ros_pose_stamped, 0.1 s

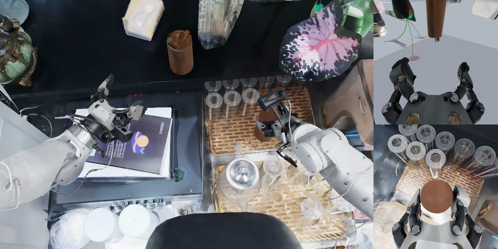R 535 -205 129, 67 33 -67, 44 -90 0, 73. L 558 171 323, 72 -69 5, 69 72 0, 108. Camera 149 -6 1067, 37 5 -93, -5 -100 -7
right_pose: {position: {x: 0.5346, y: -0.2052, z: 0.1291}, orientation: {x: -0.890, y: -0.210, z: -0.395, w: 0.091}}
right_gripper: {position: 0.0732}
left_pose: {position: {x: 0.5577, y: 0.1707, z: 0.3231}, orientation: {x: 0.258, y: 0.641, z: -0.272, w: 0.670}}
left_gripper: {position: 0.1078}

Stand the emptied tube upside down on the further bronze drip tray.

right_pose: {position: {x: 0.5346, y: -0.2055, z: 0.1274}, orientation: {x: -0.890, y: -0.208, z: -0.396, w: 0.091}}
right_gripper: {position: 0.0320}
left_pose: {position: {x: 0.5578, y: 0.1711, z: 0.3231}, orientation: {x: 0.258, y: 0.641, z: -0.272, w: 0.670}}
left_gripper: {position: 0.1082}
